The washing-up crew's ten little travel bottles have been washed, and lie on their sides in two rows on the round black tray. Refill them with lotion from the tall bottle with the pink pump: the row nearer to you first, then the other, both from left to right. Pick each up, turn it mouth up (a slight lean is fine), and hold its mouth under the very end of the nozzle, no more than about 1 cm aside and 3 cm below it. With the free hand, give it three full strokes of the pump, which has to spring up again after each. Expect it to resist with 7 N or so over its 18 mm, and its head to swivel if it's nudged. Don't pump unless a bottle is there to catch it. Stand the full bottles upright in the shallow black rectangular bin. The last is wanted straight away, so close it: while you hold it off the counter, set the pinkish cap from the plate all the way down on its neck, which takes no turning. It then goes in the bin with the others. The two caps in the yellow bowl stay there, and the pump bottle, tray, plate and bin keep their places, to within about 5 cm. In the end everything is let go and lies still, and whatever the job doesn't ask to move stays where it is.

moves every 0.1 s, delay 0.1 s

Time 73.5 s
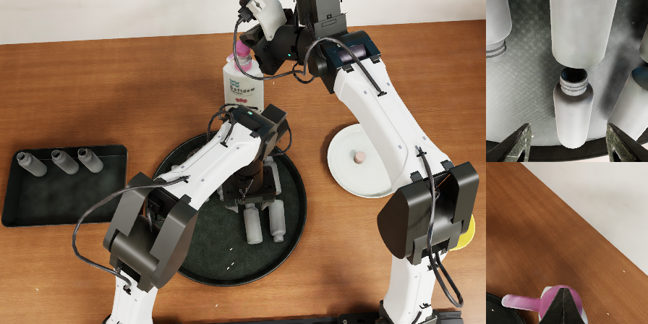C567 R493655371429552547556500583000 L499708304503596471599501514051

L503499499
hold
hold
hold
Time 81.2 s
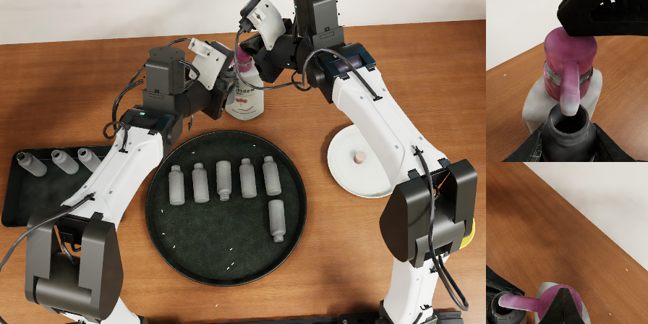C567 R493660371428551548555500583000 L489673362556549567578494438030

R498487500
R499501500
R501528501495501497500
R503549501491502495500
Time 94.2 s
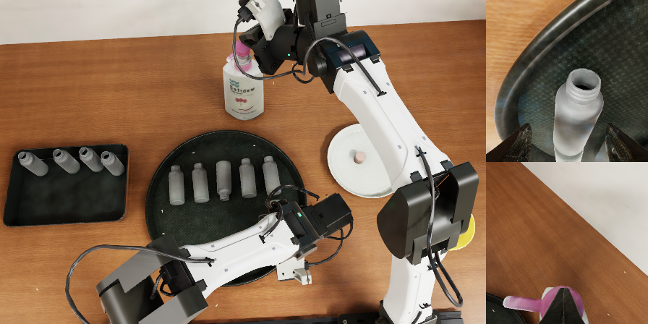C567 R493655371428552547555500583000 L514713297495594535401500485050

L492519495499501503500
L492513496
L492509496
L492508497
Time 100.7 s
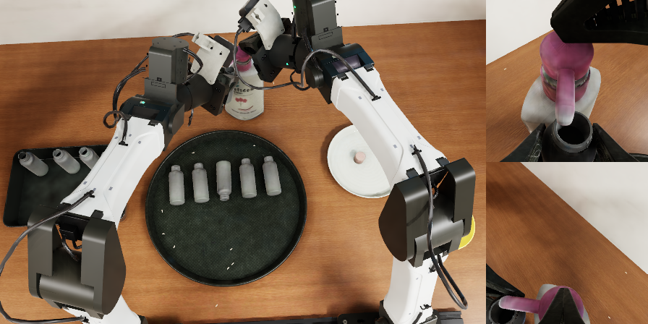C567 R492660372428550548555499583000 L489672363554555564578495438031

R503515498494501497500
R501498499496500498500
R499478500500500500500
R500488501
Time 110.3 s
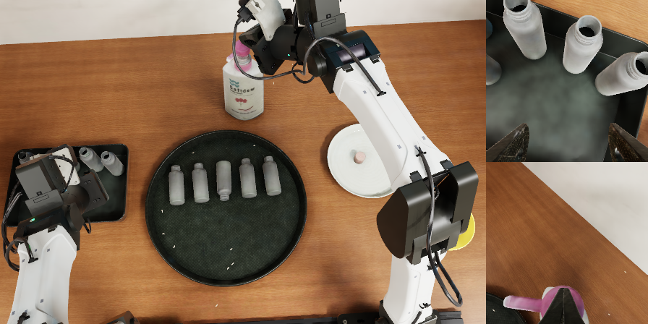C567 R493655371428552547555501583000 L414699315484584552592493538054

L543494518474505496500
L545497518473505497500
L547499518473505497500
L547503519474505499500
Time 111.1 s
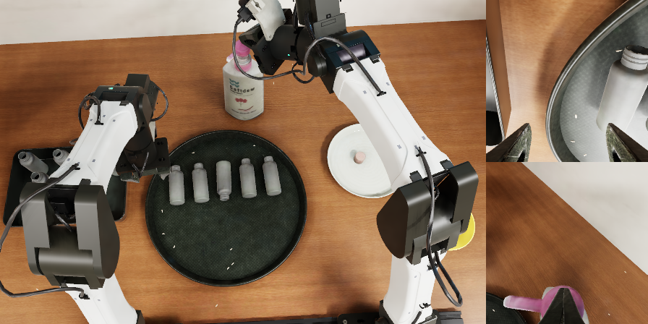C567 R493655371428552547555501583000 L447705320496598480598508518051

L530506513487503501500
L522503510491502501500
L518502508494501500500
L511499506
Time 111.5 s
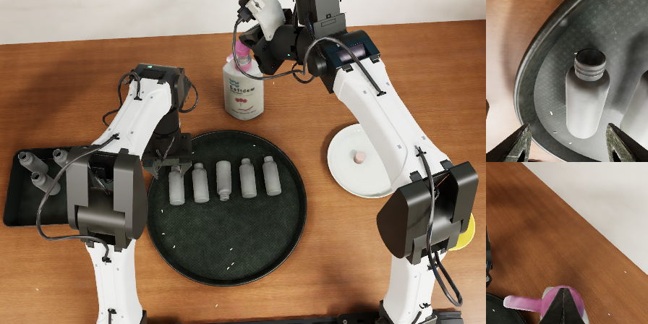C567 R493655371428552547555501583000 L455708322492593464599513511051

L507497505
L505496504
L505496503
L505496503
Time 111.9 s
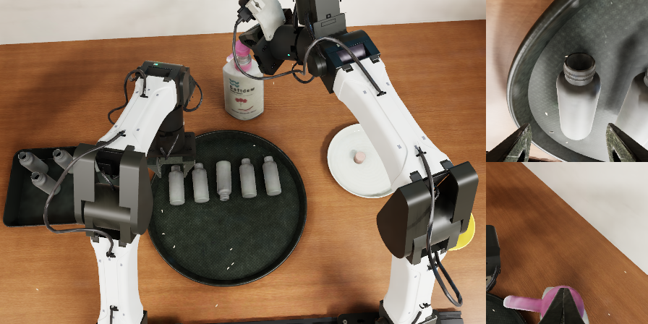C567 R493655371428552547555501583000 L456709323491592462599513510051

L505496503
L504498503
L503499501
hold
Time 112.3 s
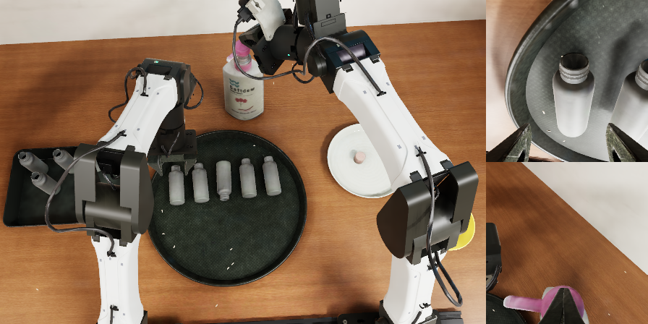C567 R493655371428552547555501583000 L457708324492592463599513511051

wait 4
L499509499
L498517499
L497526499
L495532495
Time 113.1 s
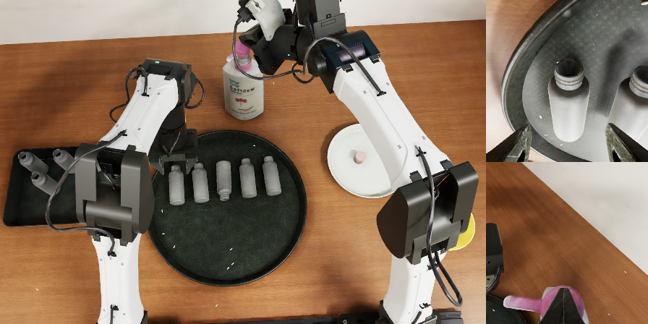C567 R493655371428552547555501583000 L457710325493593464599512511051

L494530494497499501500
L494524494
L494515494
L495510495
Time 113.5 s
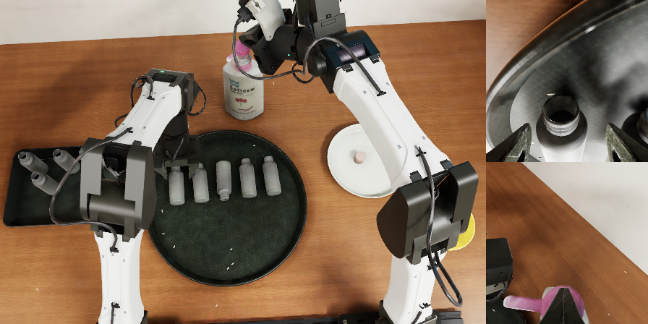C567 R493655371428552547555501583000 L457717325493593464599512511051

L495507495
L495507495
L495507495
L495507495
L496504496
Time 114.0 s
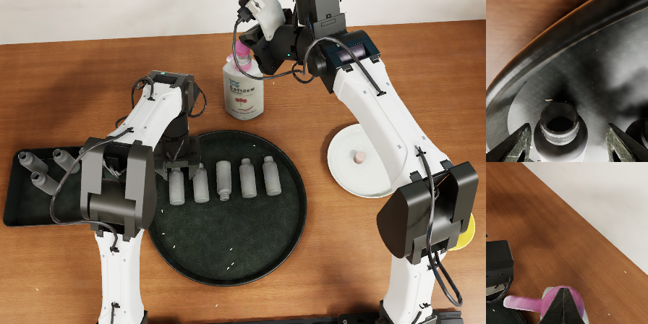C567 R493655371428552547555501583000 L457718324493593463599512511051

L496502498
L497501499
L498501499
hold
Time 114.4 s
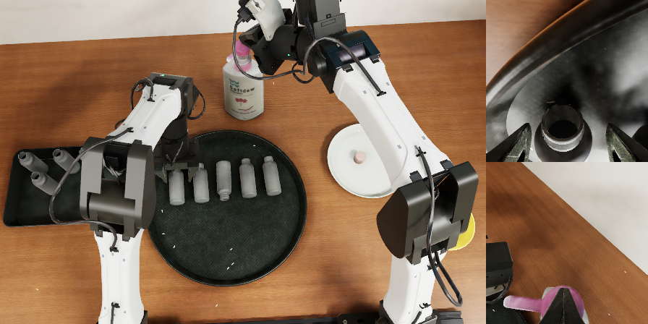C567 R493655371428552547555501583000 L457719323493592462599512512051

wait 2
L498499499
L498497499
L498497499500501501460
L499498501500501500460
L499497502501501500469
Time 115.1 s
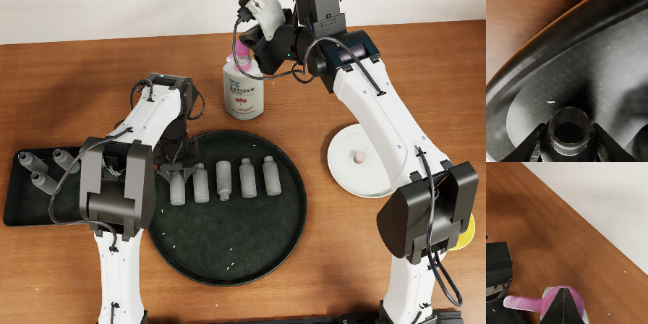C567 R493655371428552547555501583000 L457719323494592462599512512031

L499497502501501500470
L500497502501501500470
L500497502
L500497502
L500484502
L500471502
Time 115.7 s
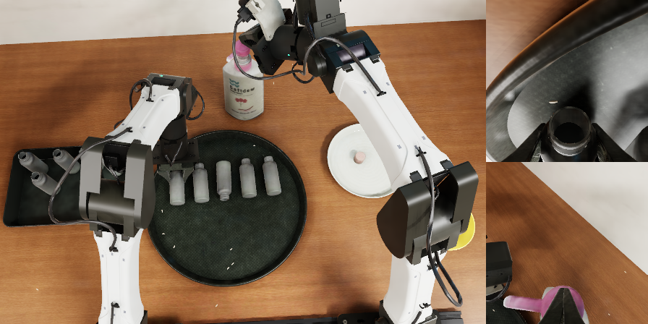C567 R493655371428552547555501583000 L457719323494592461599512512030

L506453511510505496490
L513441523522509492490
L520437529531514487490
L525440533537517484490
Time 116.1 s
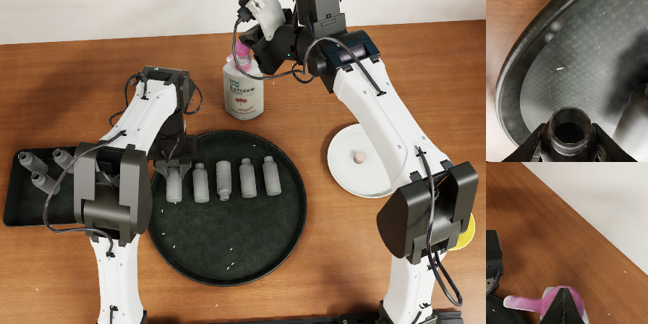C567 R493655371428552547555501583000 L457707327495597474599507507030

L529451525534520484490
L531460517530522485490
L531463515529522484490
L532461515530523484490
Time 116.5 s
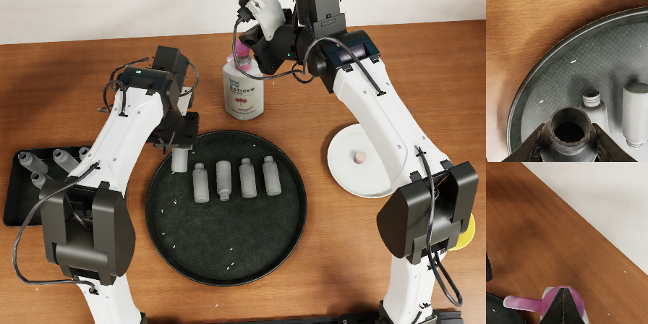C567 R493655371428552547555501583000 L463696337506599510600495492030

L532458515531523484490
L532457514531523484490
L533459514531524484490
L535460514530524484490
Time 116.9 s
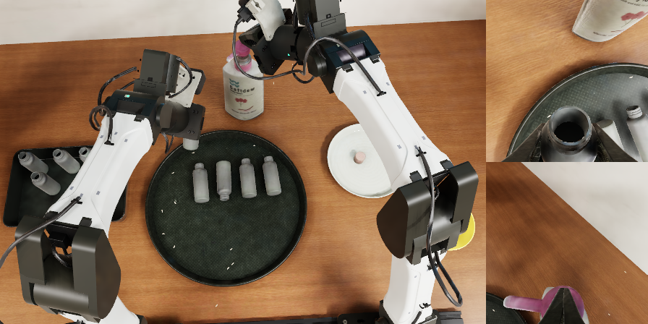C567 R493655371428552547555501583000 L471686346525587543594488468030

L536464517527522486490
L536467519525520488490
L535473519520517491490
L535483517514514494490
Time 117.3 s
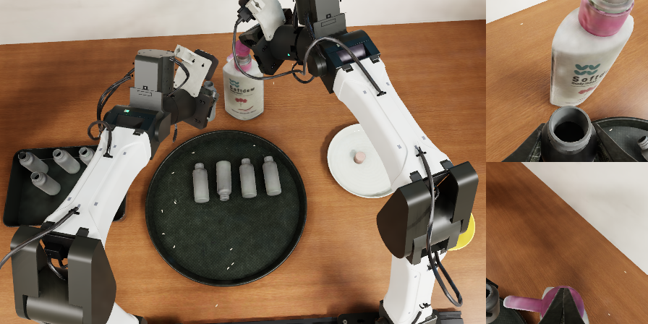C567 R493655371428552547555501583000 L479675356544564563585492448030

L529495513508511497490
L527495511505509497490
L521486508506507497490
L517480506506506497490
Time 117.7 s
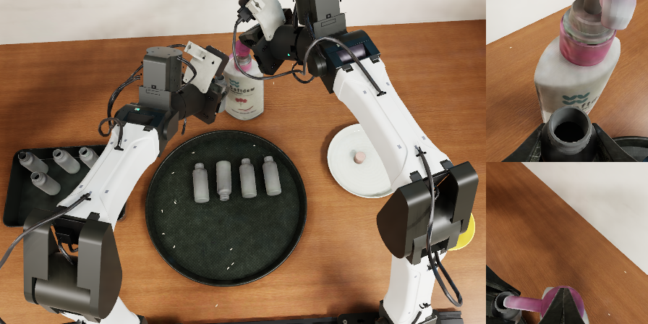C567 R493655371428552547555501583000 L484677360550559563581493442030

L514481504505505497490
L514483503504505498490
L513484503504505498490
L513484503504504498490
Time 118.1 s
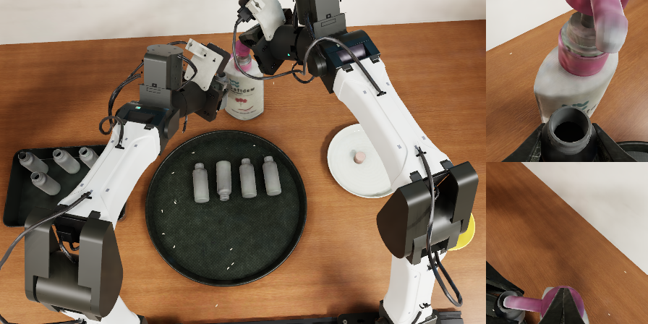C567 R493655371428552547555501583000 L485676361551558564581494441030

L511489500503504498490
L507494500501502498490
L503496500
L501497501
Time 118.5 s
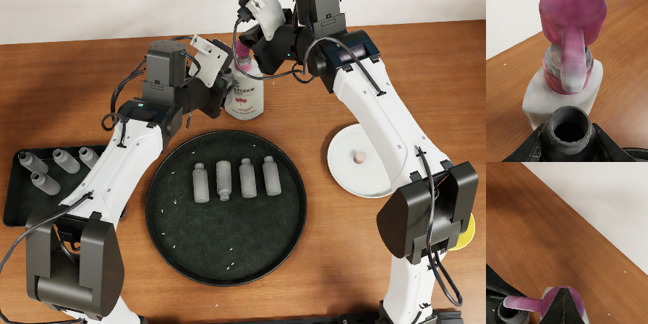C567 R493655371428552547555501583000 L488673362554556563578494438030

hold
hold
hold
hold
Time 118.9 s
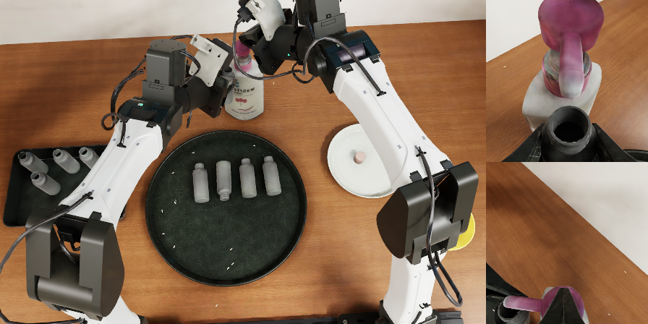C567 R493655371428552547555501583000 L488673362554555563578494438030

R502526500496501498500
R505553500491502495500
R508576496486503492500
R512592493482504490500
R513599491480505489500
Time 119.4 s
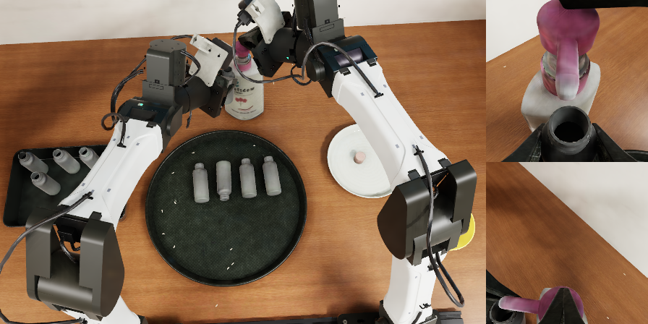C567 R492658371428551548555500583000 L488672362554555563578494438030

R514597491479505488500
R514589491480505488500
R514588491480505488500
R508552495487503493500
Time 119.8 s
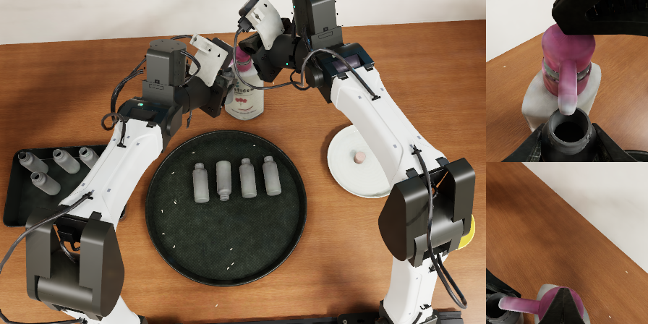C567 R492660371428550548555499583000 L488672362554555563578494438030

R503515499494501497500
R501498499496500498500
R499478500500500500500
R500489501
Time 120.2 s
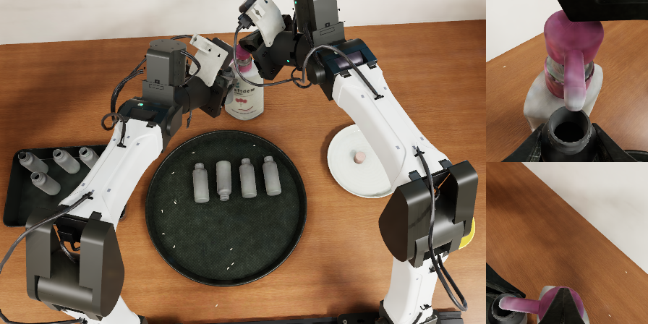C567 R493656371428550548555499583000 L488672362554555563578494438030

R500503501
R502530501494501497500
R505556501489502494500
R508579499485503492500
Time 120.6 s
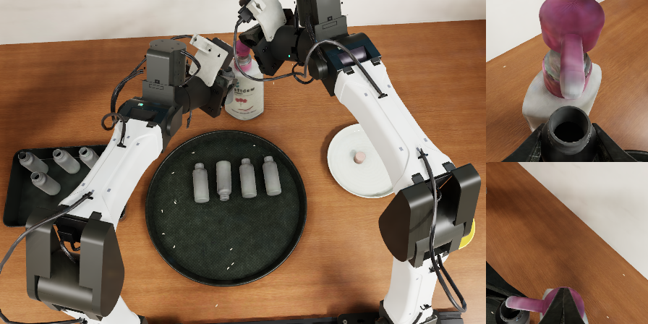C567 R493655371428551548555500583000 L488672362554555563578494438030

R510593497483504490500
R512600493479505488500
R514600491478505488500
R513590493480505489500
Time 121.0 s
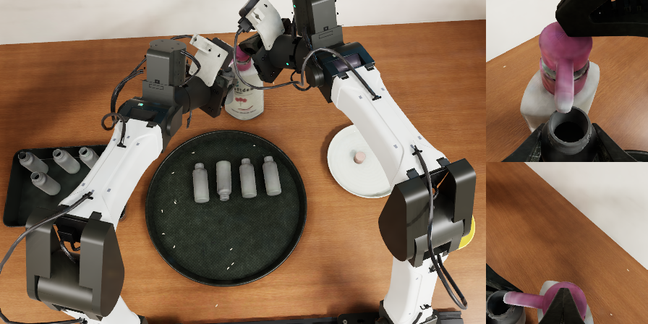C567 R493661371428551548555500583000 L488672362554555563578494438030

R513588493480505489500
R508552496487503493500
R503515500494501497500
R501498499496500498500
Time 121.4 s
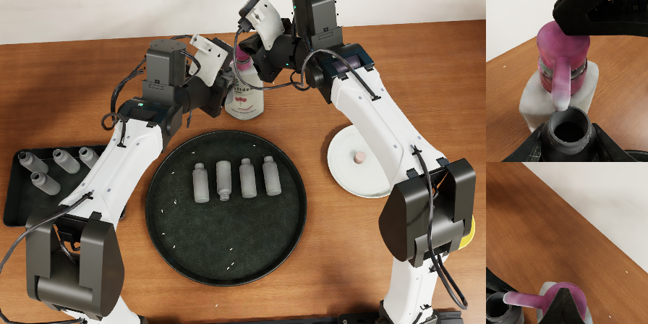C567 R493660371428550548555500583000 L488672362554555563578494438030

R499479500500500500500
R500488502
R500503501
R502530502494501497500
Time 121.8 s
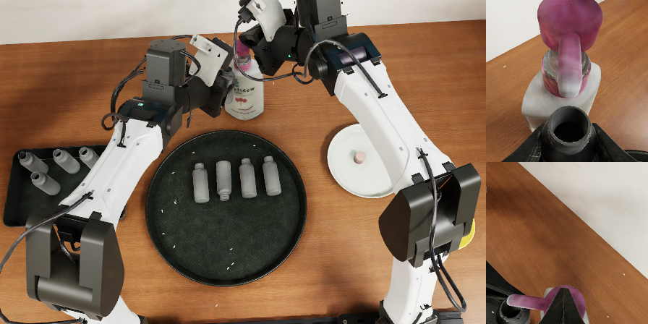C567 R493654371428550548555500583000 L488672362554555563578494438030

R505556501489502494500
R508579499485504492500
R510594498483505490500
R512599493480505489500
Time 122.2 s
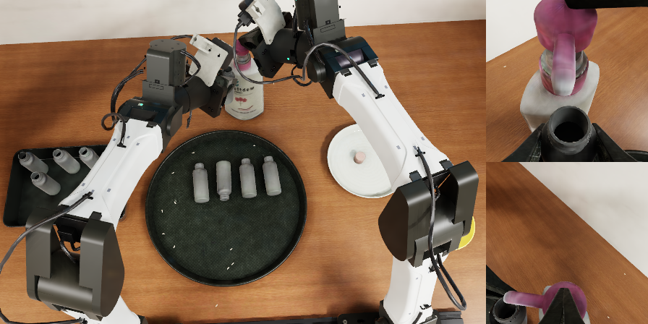C567 R493658371428550548555500583000 L488672362554555564578494438030

R514599491479505488500
R513590492480505488500
R513588492479505488500
R513588492479505488500
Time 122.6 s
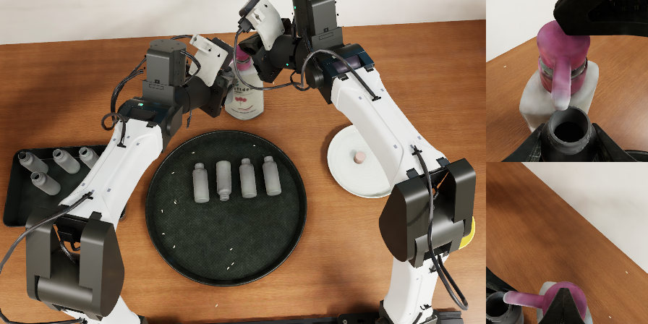C567 R492660371428550548555499583000 L488672362554555564578494438030

R513588492479505488500
R513588492479505488500
R513588492479505488500
R513588492479505488500
R513588492479505488500
R513588492479505488500
R513588492479505488500
R508551496487503493500
R502515500494501497500
R501500499496500498500
R499483501499500500500
R500488501
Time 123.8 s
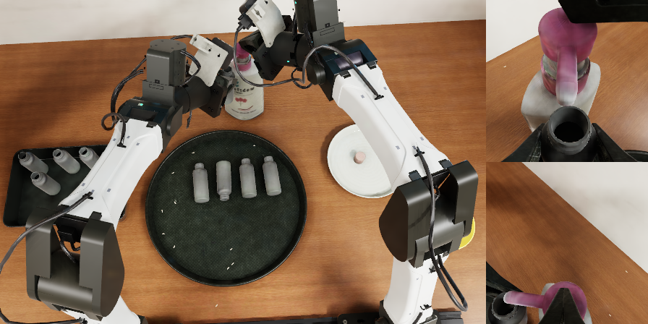C567 R493657371428550548555500583000 L488672362554555564578494438030

R500498501498500499500
R499501503 L491500490
R499506503 L483500481
R499510502 L464503468501496500490
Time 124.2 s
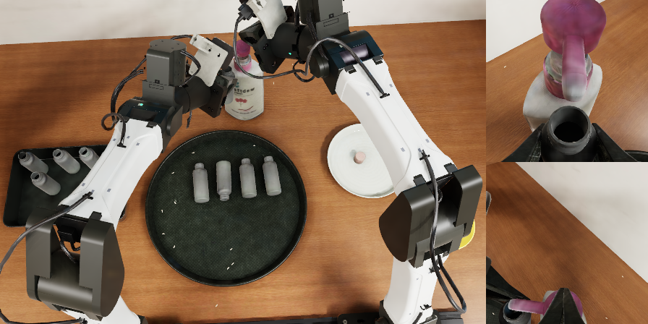C567 R493652371428549548555499583000 L488673361554555563578494438030

R499510502 L447502460503493500490
R499511502 L432503459505487500490
R499510502 L428506461506484500490
R499509502 L427513461504483500490
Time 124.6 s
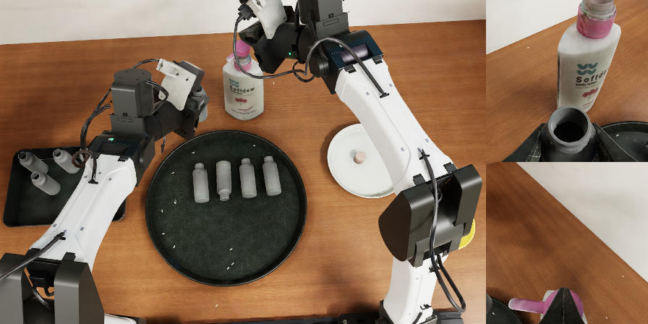C567 R493653371428550548555499583000 L471673351547552572585497447030

R500505501 L427516462503482500490
L427517462504481499490
L429516462504482499490
L431517461504482499490
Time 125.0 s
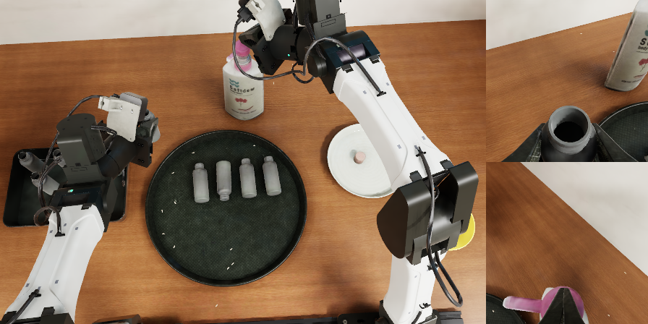C567 R493655371428551547555500583000 L446676340528546584595500468030

L432518461504483499490
L434519460504484499490
L436519460503484498490
L444529465503487498490
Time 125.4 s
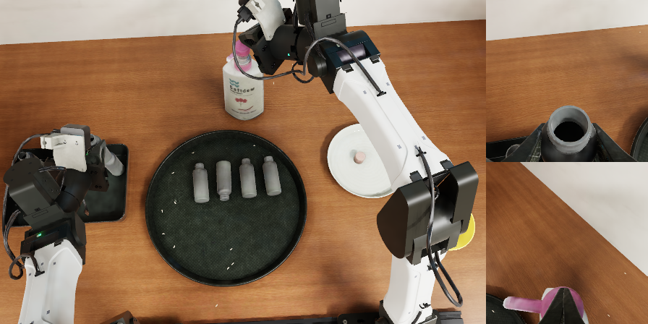C567 R493655371428551547555500583000 L420680329506541591600501493030

L451538471504489498490
L471555482500494497490
L489569489496498494490
L501564495495501494490
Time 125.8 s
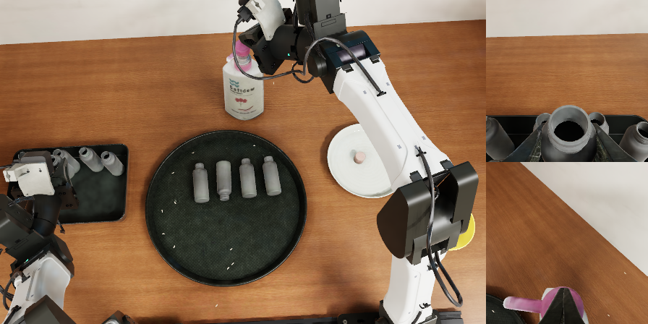C567 R493655371428551547555500583000 L401690323491532594600504508030

L503557497495501494490
L504541497495501496490
L506532498495501496490
L506519496497501497490
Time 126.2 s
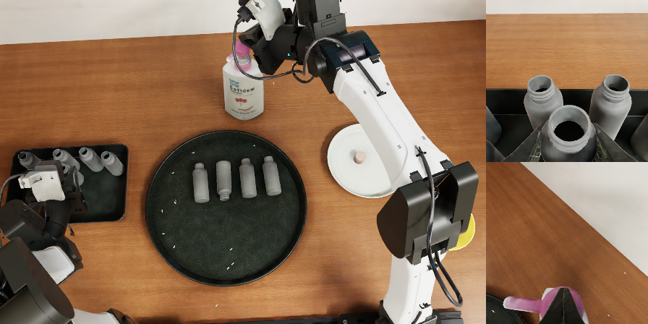C567 R493655371428551547555500583000 L400703324492534594600501508030

L505513495498501498490
L505509495
L505508494498500498490
L506508494497500498490
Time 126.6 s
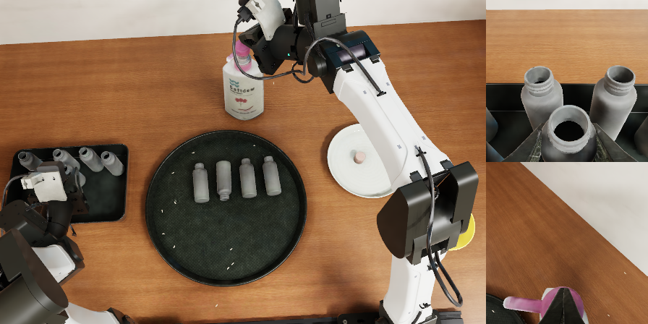C567 R493655371428551547555500583000 L400704325492535593600501508030

L506508494497500498490
L505508494498500498490
L504506495
L503504497
